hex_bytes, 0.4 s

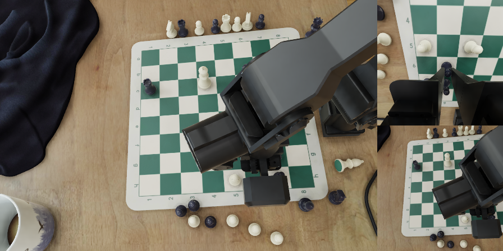R 61 529 139, 0 100 0, -4 0 100, 9. Camera 563, -10 93 35, 99 10 0

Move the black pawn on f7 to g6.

8007FE7697FF800801B57
